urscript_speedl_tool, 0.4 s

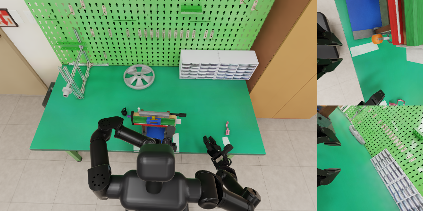R 358 1346 577, -28 12 95, 80 58 16, 52. L 85 1238 463, 25 89 37, 94 -14 -31, 29. Camera 1428, 0 84 54, 100 0 0

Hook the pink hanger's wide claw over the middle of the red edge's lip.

speedl(in_tool([0.060, 0.111, -0.024, -0.33, -0.07, -0.39]), a=5) # right
rq_move(150) # right
speedl(in_tool([0.000, 0.000, 0.000, 0.00, 0.00, 0.00]), a=5) # left
rq_move(186) # left
